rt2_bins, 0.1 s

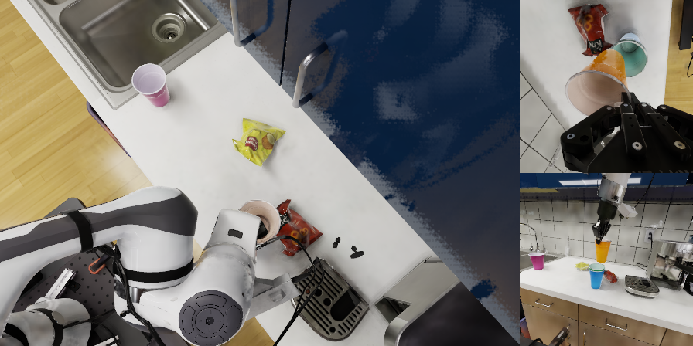R 470 -128 265, 28 27 -92, -94 25 -22, 6. Camera 446 -221 1029, 17 20 -96, 75 -66 0

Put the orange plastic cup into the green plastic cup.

0 127 128 128 128 128 128 255
